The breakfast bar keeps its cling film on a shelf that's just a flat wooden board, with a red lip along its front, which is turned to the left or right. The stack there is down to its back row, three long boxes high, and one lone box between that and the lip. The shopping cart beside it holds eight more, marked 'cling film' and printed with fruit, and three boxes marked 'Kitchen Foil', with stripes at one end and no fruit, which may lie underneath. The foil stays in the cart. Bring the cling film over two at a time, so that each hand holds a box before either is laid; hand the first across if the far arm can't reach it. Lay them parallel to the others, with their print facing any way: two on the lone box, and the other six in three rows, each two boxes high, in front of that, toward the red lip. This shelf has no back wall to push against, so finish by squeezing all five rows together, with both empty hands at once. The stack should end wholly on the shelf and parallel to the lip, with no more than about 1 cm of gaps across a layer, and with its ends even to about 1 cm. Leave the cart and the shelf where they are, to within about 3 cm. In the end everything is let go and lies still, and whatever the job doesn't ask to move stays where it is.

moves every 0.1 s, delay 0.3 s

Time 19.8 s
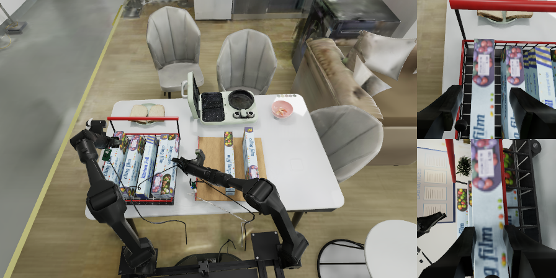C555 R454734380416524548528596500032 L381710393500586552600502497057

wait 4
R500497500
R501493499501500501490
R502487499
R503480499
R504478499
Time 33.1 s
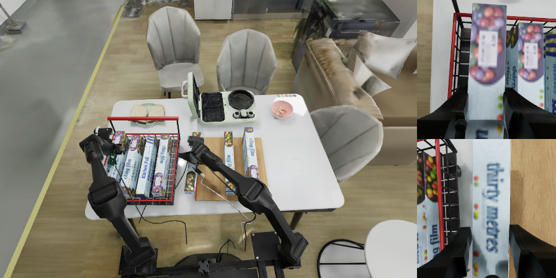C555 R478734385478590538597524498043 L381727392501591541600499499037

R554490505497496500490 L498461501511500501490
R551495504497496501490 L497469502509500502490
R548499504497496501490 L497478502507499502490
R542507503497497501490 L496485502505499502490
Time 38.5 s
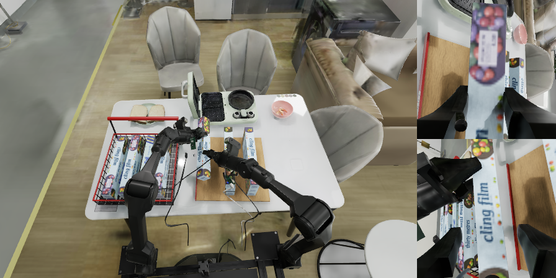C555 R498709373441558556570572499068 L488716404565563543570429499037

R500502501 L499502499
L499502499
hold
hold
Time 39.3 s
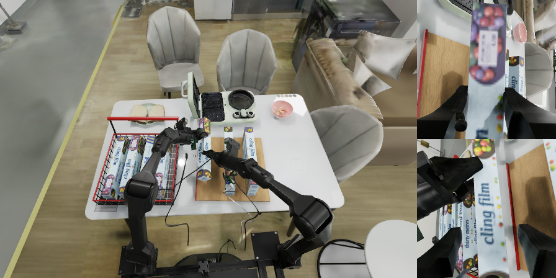C555 R498709373441559556570571499068 L489717404566563542570428499037

R495506506
R490512512
R485514517501499500500
R483512518
R484509516
R488503510501500502460
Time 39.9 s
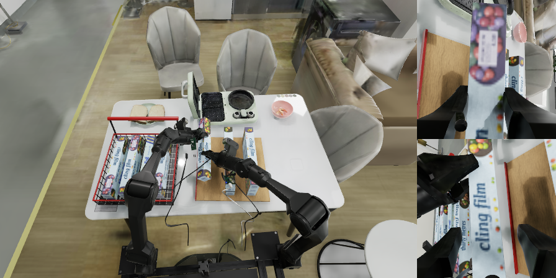C555 R497713376442560555572570499068 L489717404566563542570428499037

R492498505502500502460
R496495502501500502469
R499497502500500501482 L501498500
R500496501500500501482 L501498500
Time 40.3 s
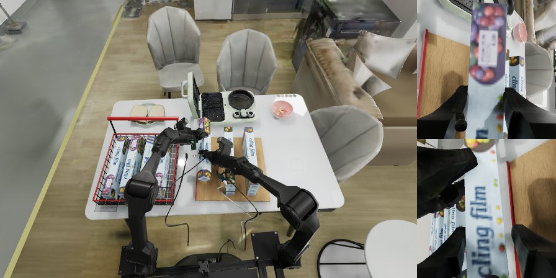C555 R492718380442560555572570500048 L489717404565563542570428499037

R499496501500500501482 L502498500
R500497501 L502498500500500500526
R500496501 L502498500500500500526
R500496501 L498497497500501500518
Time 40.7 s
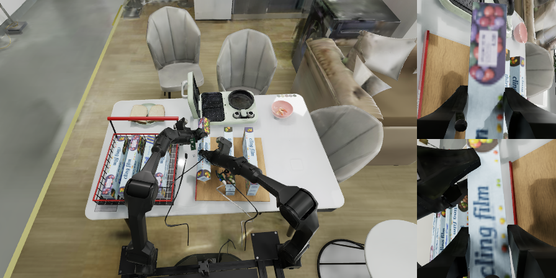C555 R491718380441559555571570501041 L488717404565563542570429499037

R500492501 L493497495
R501497500501501496490 L481491490500501504500
R502504499501501490490 L471487483499501506500
R503518497499502478490 L453494478498501515500
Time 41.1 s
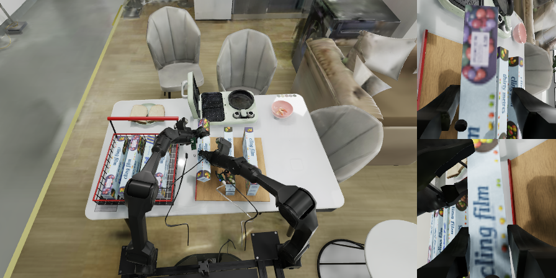C555 R491719380441560554572570501041 L489716404566563542569428499062

R502529495499501468490 L438506476497500523500
R503535495499502463490 L424524475496500533500
R505536497500502461490 L417535473495499539500
R506538498501502465490 L413539473494499543500
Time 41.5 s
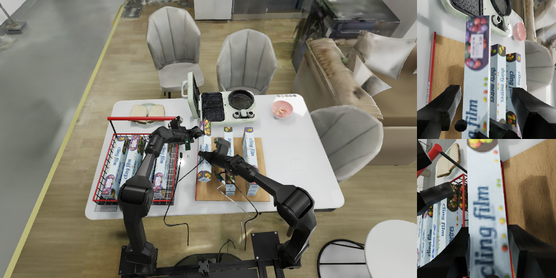C555 R492723380451569554581558499041 L481709398562567542574433497062

R508539498501502469490 L411539474494499544500
R509537500502502475490 L422534479495499538500
R509532501502502480490 L433531483496499532500
R510519502503501486490 L454524490496499522500
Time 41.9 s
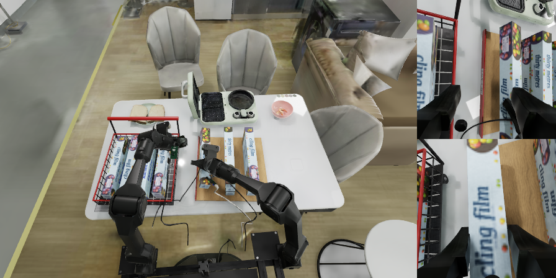C555 R491736378481583553597523498041 L457714388532586539594466497062

R510508502503501489490 L469519497497499514500
R511498502503502492490 L479515502498499509500
R511494502503502494490 L482515502498500507500
R512492502503502494490 L483515502498500507500
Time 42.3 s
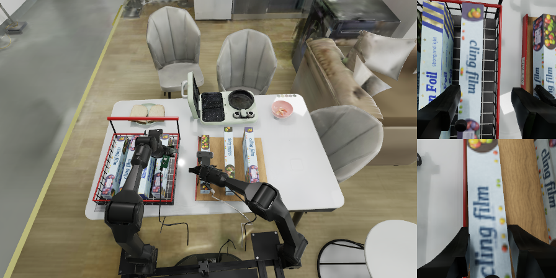C555 R491749377494585552600507499041 L442719381509593535600492498062

R511492502503502494490 L484515503498500507500
R512492502503502494490 L485515503498500507500
R512492502503502494490 L485515503498500507500
R510493501503501495490 L487513503498500506500
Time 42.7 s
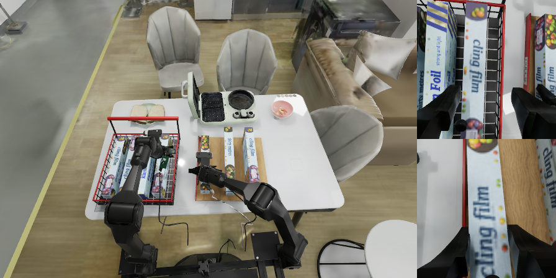C555 R491749378495585552600506499041 L441719381507593535600493498062

R507494501502501497490 L491511502498500504500
R504495500 L495508501
R502498499 L498505501
hold
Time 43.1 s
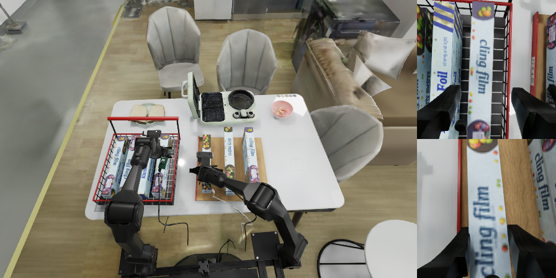C555 R493748378499584554600502498041 L438721381503594535600497498062

hold
hold
hold
L500504500
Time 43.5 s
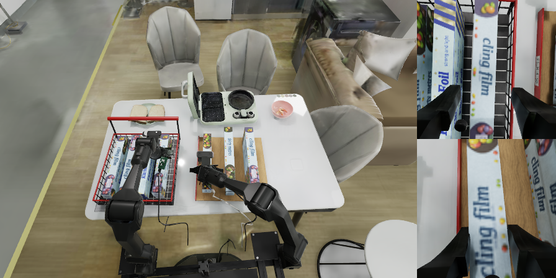C555 R493747378500584555600501498041 L437722381502594534600499498062

L500510500
R501501499 L500522500
R501500499500501500490 L499532501
L500534502
L500532502
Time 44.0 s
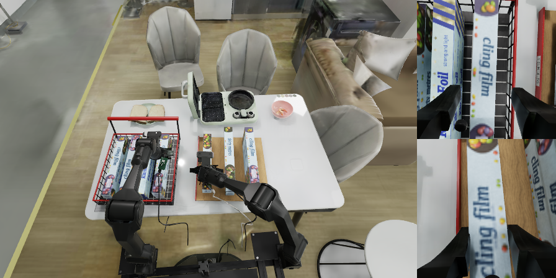C555 R494747378500584555600501498041 L437724381502594534600499498062

L501522502
L501515501
L502508501501500499460
L502503500500500499460
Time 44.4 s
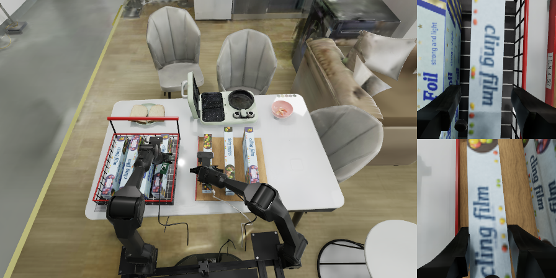C555 R494748378501584554600501497041 L436735381501594533600499498062

L502501500500500499474
L502500500500500499486
L502497500500500499486
L502494500500499499486
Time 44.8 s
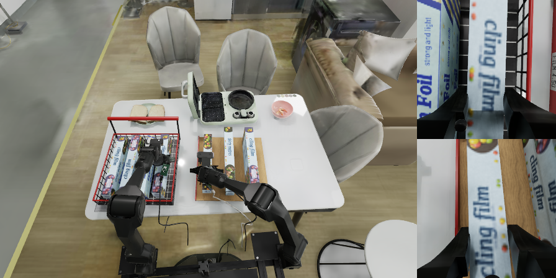C555 R494748378501584554600501497041 L436738382501594534600499498037

L502485500
L503476499
R500503500 L505471500
R500506500 L508469501
R499512500 L512474502
R499518500 L515480501503500500490
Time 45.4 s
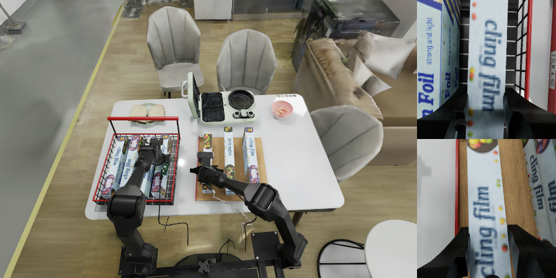C555 R494748378501584554600501497041 L436736381501595532600499498037

R499521500 L517484501503500500490
R499522499 L517486502503500499490
R499518499 L516486503503500499490
R499514499 L516487503
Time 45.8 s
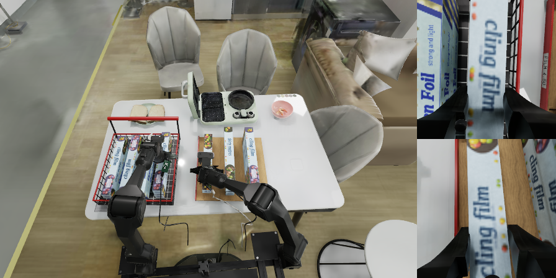C555 R494749378501583555600502496041 L439732382501595531600499498037

R499511499498499500528 L517488503
R500509499498499500528 L517490503
R501509499498499500520 L516491503
R502509498 L516492502
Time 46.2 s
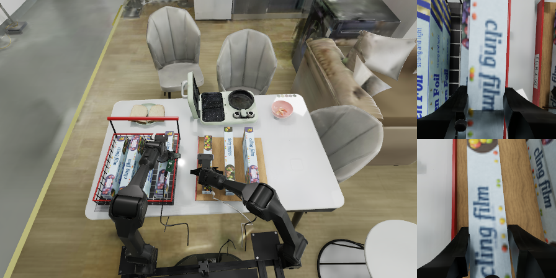C555 R494752378500583555600502496045 L444731382502595533600498498037

R502500498 L516491502
R503491498 L516491503
R503472496 L516491503
R503454496500501500500 L516490503
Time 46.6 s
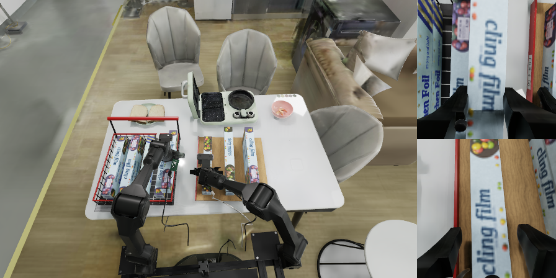C555 R493752378499583556600503497068 L448731383502595533600499498037

R504437494501501501500 L516490502
R504429492502501502500 L516490502
R513433491500499503500 L516490502
R523440492499498505500 L516490503
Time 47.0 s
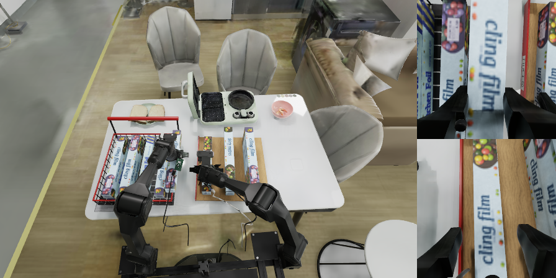C555 R494743378499583556600503498068 L453731384502595533600499498037

R544457494497496507500 L516490503
R562471498495496508500 L517490502
R573483496497496510500 L526492503
R572488494499496512500 L536494504
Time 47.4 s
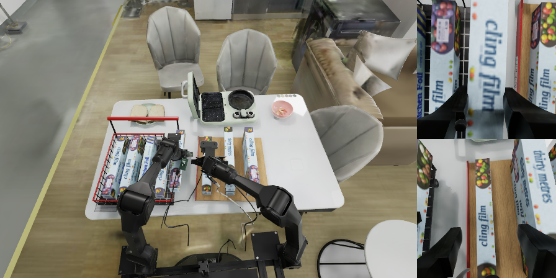C555 R498719375495582557600508498068 L458731384502595532600499498037

R569489487504497514500 L554498506
R567490484508498515500 L567501507502500499490
R558493482512500514500 L568502507
R550495484513502513500 L563503505
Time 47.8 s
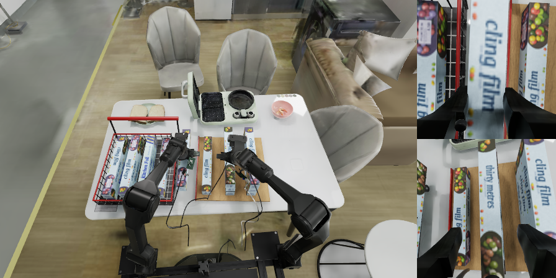C555 R525710373486583554599517499068 L467733386502595532600499498037

R531498493511502510500 L544498504503498499490
R517500501508502508500 L527493503503498500490
R504502508505502506500 L512486502503498500490
R498503511502502506500 L503481502504499500490
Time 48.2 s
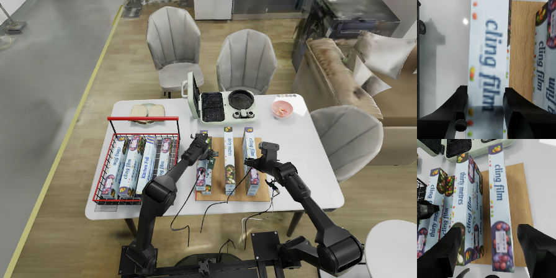C555 R548706365477575562596529501068 L489739389502595531600499496037

R495504513501502505500 L499480502504499500490
R494505514501501505500 L499480501504499500490
R494505514501501505500 L499479501504499499490
R494505514501501505500 L499479501504499499490
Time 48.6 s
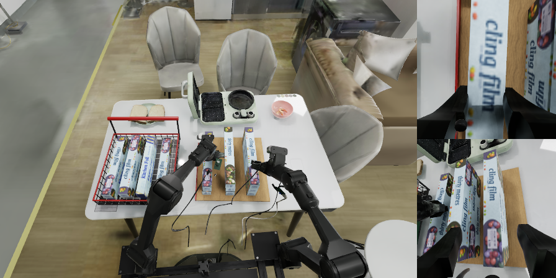C555 R552705362476571566595531502068 L493742389502595531600499497037

R495505512500502504500 L500481500503500499490
R497505508 L501484500503500499490
R498502504 L501489500
R499500501 L501496500
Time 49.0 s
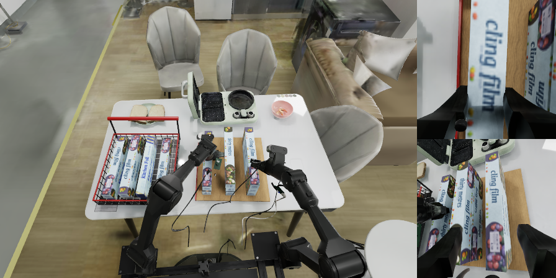C555 R551706364474570567594533502068 L493740389501595532600500498037

L500499500
hold
hold
L500505500
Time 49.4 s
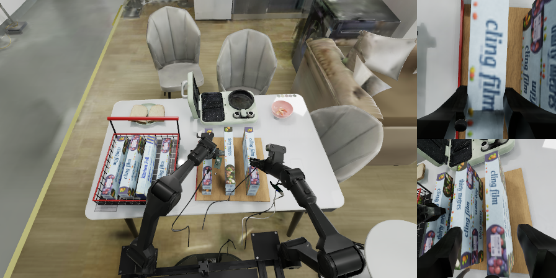C555 R551707366474570567594534501068 L493737390502594534600499498037

L500508499
L500515499
L501520500
L501520500
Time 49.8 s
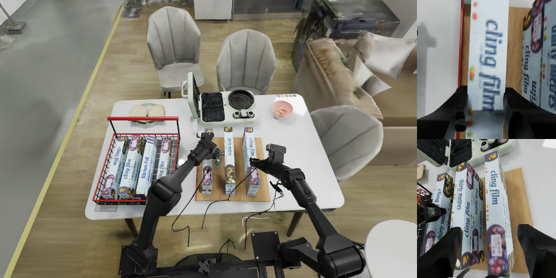C555 R551707366474570567594535501068 L493737389502594534600499498037

L502519501
L501516500
L501513500
L501512500499501501532
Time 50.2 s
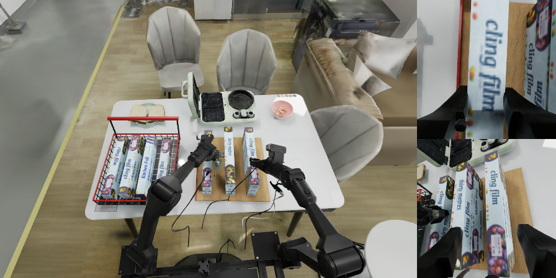C555 R551707366474570567594535501068 L493741389502594534600499498037

L501510500499501501532
L500510500499501501522
L501509499
L500501499
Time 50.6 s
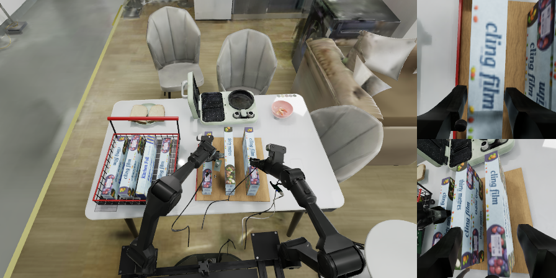C555 R551707366474570567594535501068 L493742389502594535600499498055

L500492498
L497482498500505501500
L494476497501509501500
L487481498502522502500
